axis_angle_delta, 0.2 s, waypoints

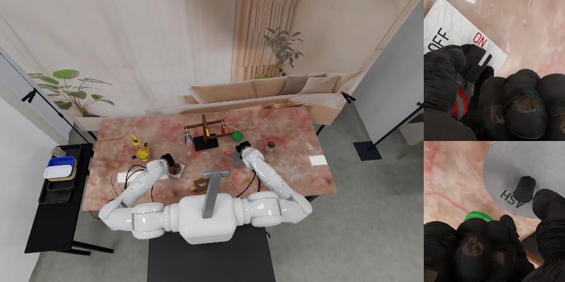R 445 -244 143, -1 15 -99, -100 3 2, 36, tips 6 -121 201, 5 -171 199, 8 -122 129, 21 -120 123, 32 -118 111. L 458 262 45, 1 29 -96, 87 -48 -14, 27, tips -8 122 189, -8 164 191, -1 122 125, 9 123 120, 18 125 101. Camera -197 -17 1426, 50 -3 -86, -9 -100 -2

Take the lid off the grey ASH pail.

right position: 0.0 -0.1 -2.2; rotation: -0.17 -0.13 -0.98 0.1; gripper: 3.9; thumb: 0.1 -0.1 0.0; index: 0.1 0.1 0.0; middle: 0.0 0.0 0.0
left position: 0.1 0.0 0.0; rotation: -0.26 0.71 -0.65 0.5; gripper: 3.0; thumb: 0.1 0.1 0.0; index: 0.0 -0.1 0.0
